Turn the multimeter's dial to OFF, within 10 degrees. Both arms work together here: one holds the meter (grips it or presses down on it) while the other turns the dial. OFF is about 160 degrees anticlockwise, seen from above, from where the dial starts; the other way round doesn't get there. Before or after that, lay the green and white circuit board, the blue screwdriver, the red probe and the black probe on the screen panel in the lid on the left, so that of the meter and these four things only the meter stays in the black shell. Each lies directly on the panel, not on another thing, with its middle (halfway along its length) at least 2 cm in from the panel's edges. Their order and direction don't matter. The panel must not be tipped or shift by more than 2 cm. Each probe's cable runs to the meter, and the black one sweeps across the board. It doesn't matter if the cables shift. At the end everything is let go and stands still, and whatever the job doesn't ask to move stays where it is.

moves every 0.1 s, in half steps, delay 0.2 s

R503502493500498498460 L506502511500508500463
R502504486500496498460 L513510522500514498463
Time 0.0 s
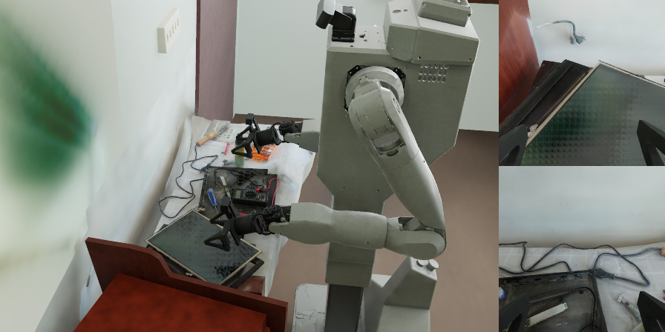C534 R486795716408536516517499599089e642783684 L468796594408536516515496599089e626783576

R505506479499494496460 L522514539497524496478
R507510475499494494466 L529518550497532494500
R510512470499492492482 L534520556497536494500
R511512466499490492495e513494522 L534520554495536495500
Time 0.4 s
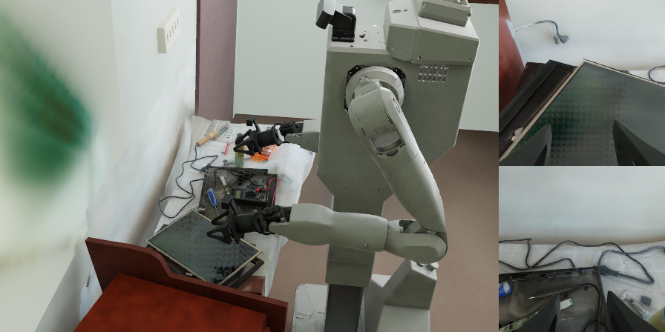C534 R486796714408537514515500599039e643782684 L469796598410536524525497597050e626783572

R513514462499490492500e516492524 L535520558495538495500
R514516460499488490500 L532520556495538497500
R516518457498488488500 L530518554496538499500
R518516455501488490500 L528518557496538499500
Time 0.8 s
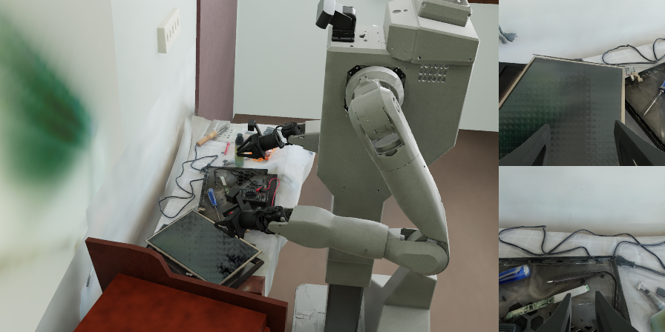C534 R489798706410543507508499600020e646781687 L477799613423540549553498585052e624781558

R516516453501488490500 L528518557493536497500
R516518455500488488500 L526516555494536499500
R514516458501488490500 L524514555494538501500
R514514460501488492500 L524516553494538501500
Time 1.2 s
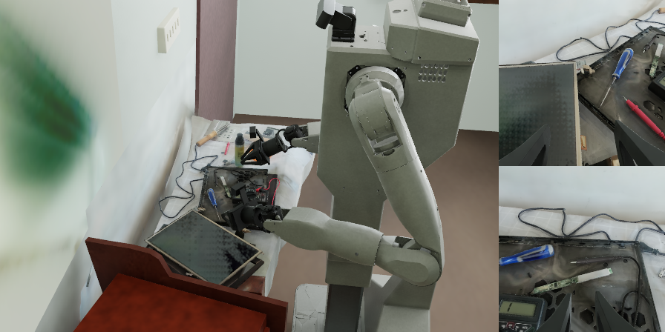C534 R493802697414550500499500600020e649780690 L483801626439541568574499567052e616780546

R515516462501490492500 L524516553494536501500
R513514464501490490500 L524514553494536501500
R511512466501490492500 L524516555494536501500
R510510468501490494500 L520514556494536503500
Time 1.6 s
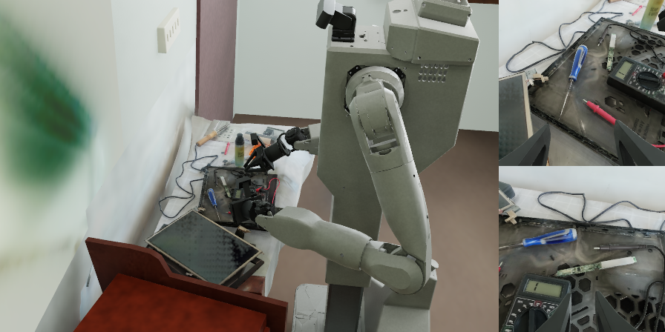C534 R496805688417556493492500600020e650779692 L490803638460544581590500544052e605781539

R508510473501492494500 L518512554494536503500
R508510473501492494500 L518512552494534503500
R504506483 L504508530496520503500
R502504486501496496500 L504506526498516502500
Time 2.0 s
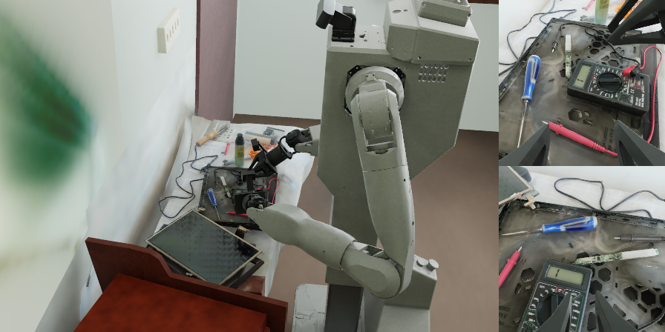C534 R499807682421560489486500599020e651778694 L496806651483546587598502518052e592782537

R502504486 L512510529498520500500
R502504484500496498500 L512512531496518501500
R500504488500496498500 L501506522498514502500
R501504490 L503504520498512502500
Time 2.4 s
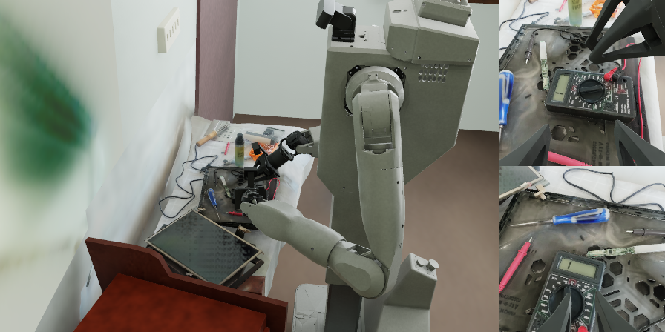C534 R501809679423563487483500599020e651778694 L499807657495547588600503503052e584783537

R501504490502498498500 L505508518498510500500
R501504490 L508506517498508500500
R499502494 L503506510
R499502496500498498500 L503506510500506500500
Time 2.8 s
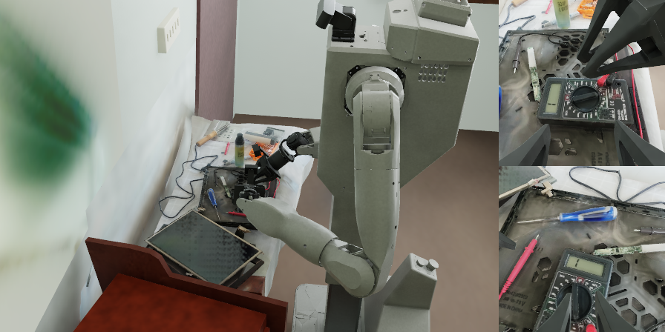C534 R502809677424564485481500598020e651778695 L500808660502549587600505495052e579784538

R499502492 L508506511500508498500
R499502490502496498500 L506506515498508500500
R499502492 L502504512
L501504508
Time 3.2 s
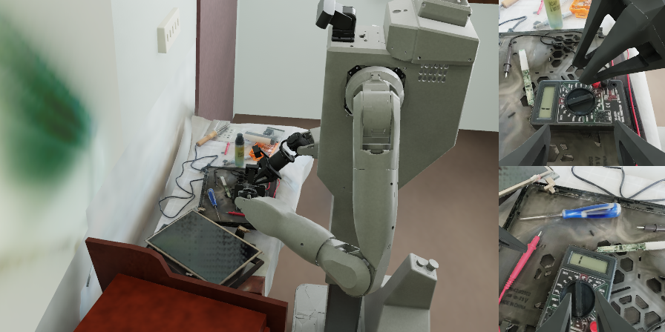C534 R502810676425565485481501598020e651778695 L501809662506549587599505490052e576784539

R494500501 L500504502
R494498499 L502506502
R496500499 L502506502
R496500501 L502506502
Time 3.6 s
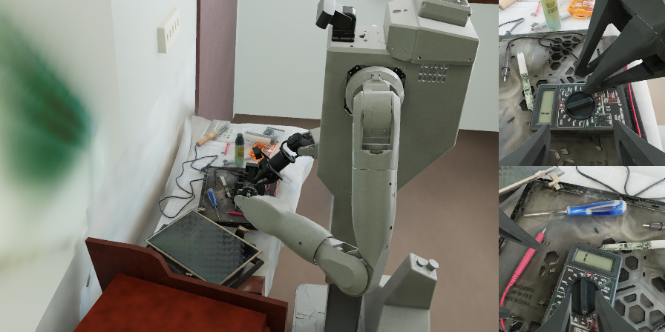C534 R503811675426566484479500598020e651778695 L501808663507549587599506489052e575784540

L502504502
hold
hold
hold
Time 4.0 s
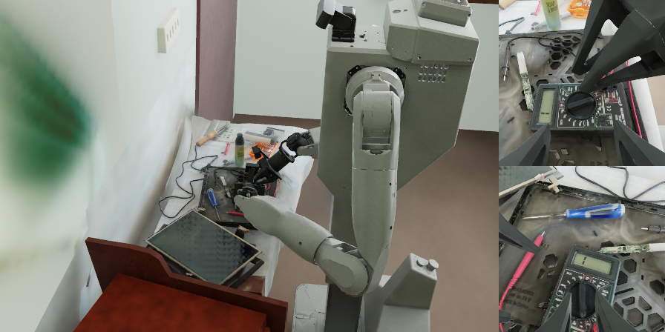C534 R502810675426565484479500598020e650778695 L501809663507549587599506489052e575784540

hold
R498510498 L501510508504502499500
R493520497502502498500 L502522514
R491528495 L505532518506502499500
R489526495 L503530520508502501500
R492516499502504500500 L500520512
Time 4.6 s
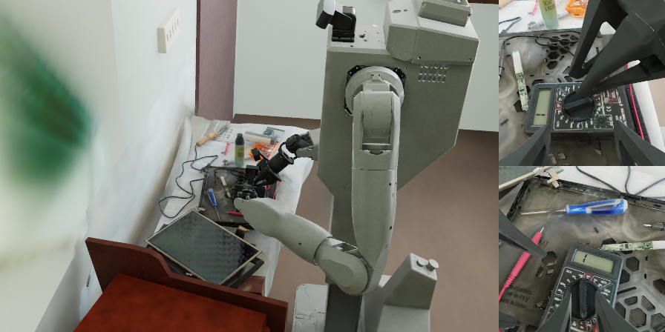C534 R502813675427566485479499598020e650779695 L502812665508548587599506488052e576785541

R494514501 L499518510
R495514497 L499518508502500500500
R496514499 L499516508
R496514499 L499518504
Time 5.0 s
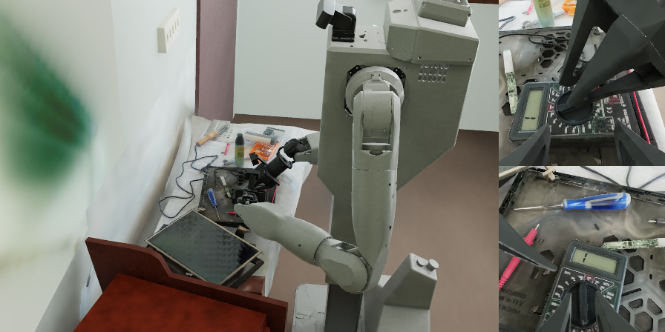C534 R501817674427567486480498598020e648780694 L503817667510545589599506486052e576786544

R496510499 L496512503502500502500
R496510499 L496512503
R498506498 L496508503
R498508498 L496508503
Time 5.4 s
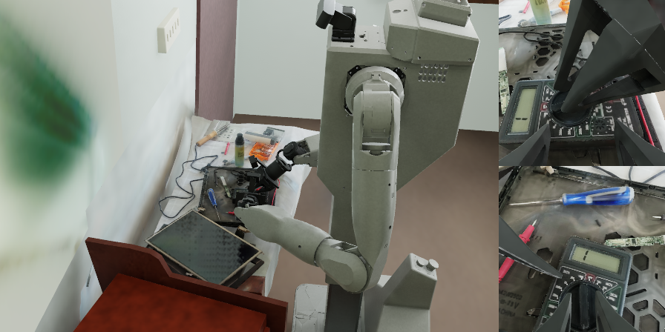C534 R500819674427567486480498598020e648780694 L503820668510544589599506486052e576786545

R498510498 L496514501
R498508500 L496514501
L496512499
L497512496
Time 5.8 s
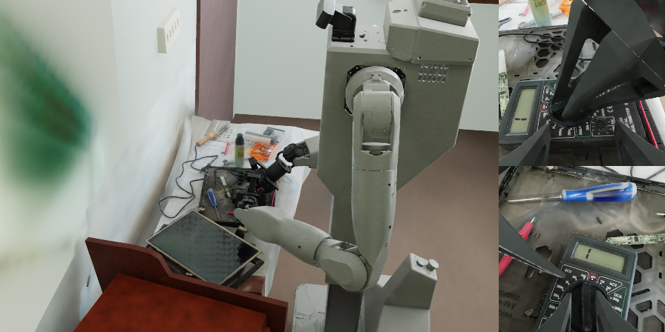C534 R500821674427567486480498598020e648780694 L503820669510543590599507485052e576787546

L497512496
L497512496
L497512496
L497510496
L497510496
L497510496
L498508498
L500508498
L500508498
L499508496
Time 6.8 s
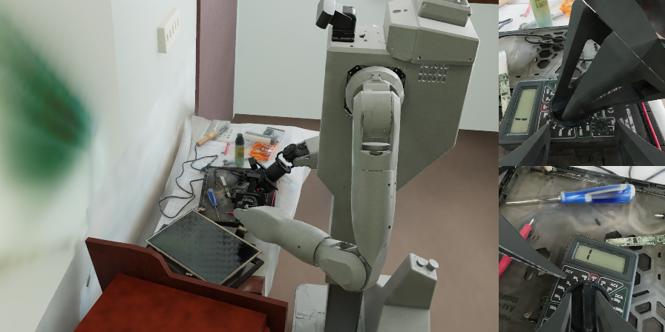C534 R499821674426566487481498598020e648780693 L503820669510542590599507485052e576787546

L500508498
L500506498
L500506498
L500508498
L500508498
L500506498
R500502502500500500480 L500508498
R499502506500500500480 L500508498
R500504500500500498492 L499508496
R502504498500500498493 L500506498
R502504500500500498494 L502506498
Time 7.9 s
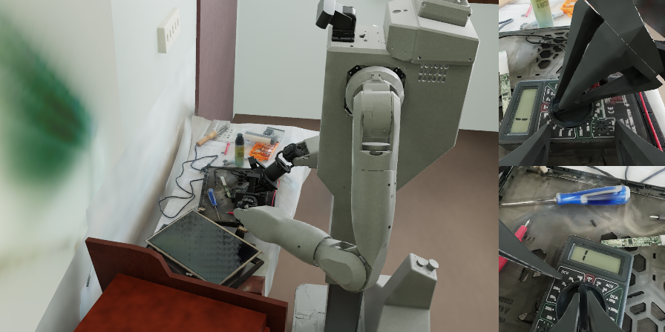C534 R499821676426566488482497598007e647780693 L503820669510542590599507486052e576787546

R502504498500500498494 L502506498
R502504500 L502508498
R502504500 L500506498
R502504498 L502506498
R502504500 L502506498
R503504504 L501506496
R500500500 L501506496
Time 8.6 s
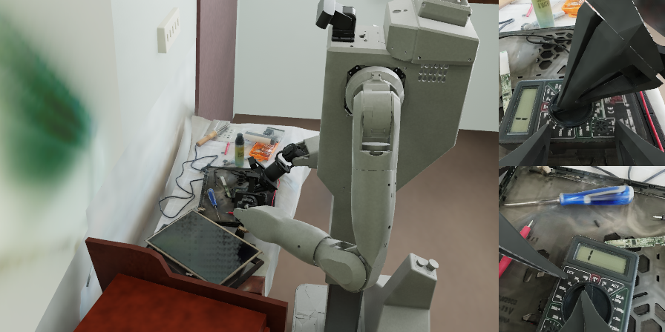C534 R499821675426566487481498598000e647780693 L502820670509542590599507486052e576787547

L503506495
L502506498
L502504498
R499500506500502500521 L502504498
R497500510500504500521 L502504498
R497504510500502500517 L502504498
R497510521504504501500 L502506498
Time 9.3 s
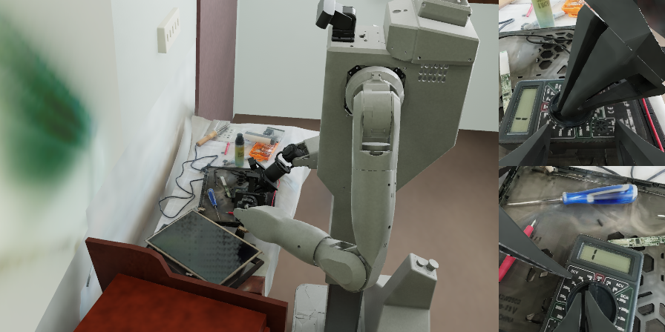C534 R499821673427567485481500598010e647780693 L502820670509542590599507486052e576787547

R497508519504504501500 L500506498
R497508519506504501500 L502506498
R499508520506504501500 L502504498
R499506520506504501500 L502504498
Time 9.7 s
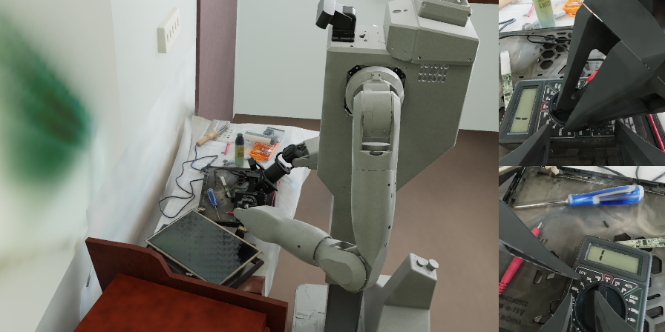C534 R499821672427566484481502598018e647780692 L502821670509542590599508487052e576787547

R499506520506504499500 L502506498
R499506520506504499500 L502504498
R499508520506504499500 L502504498
R499506518506504499500 L502504498
R499506518506504499500 L502506498
R499506518506504499500 L502506498
R499506518506504499500 L502504498
R499508518506502499500 L502504498
R499506518506502499500 L502504498
R501496518506504499500 L502504498
R501484518506504499500 L502504498
R501486518506504499500 L502506498
R496486517505502503500 L502506498
R494488513 L502504498
R497488494 L502504498
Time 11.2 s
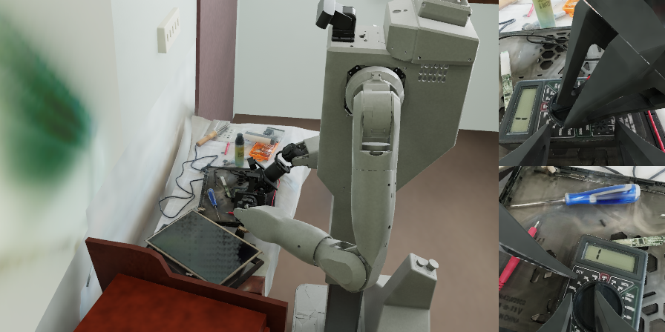C534 R499820674427567487483500598019e647781692 L502821670509542590599508487052e576787547

R499490492 L502504498
R499490492 L501506496
R497492494 L501506496
R499494496 L502504498
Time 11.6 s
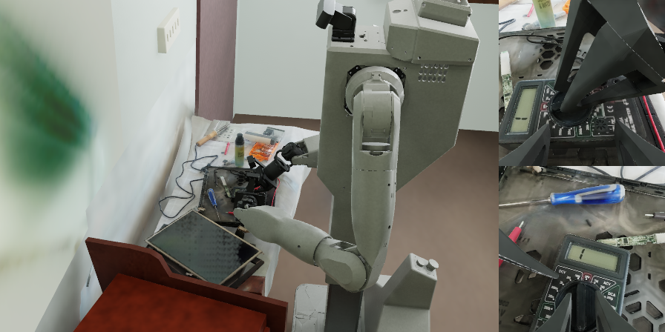C534 R499820677427567489484498599019e647781692 L502821670509542590599508487052e576787547

R500494498 L502504498
L502506498
L502506498
L502504498
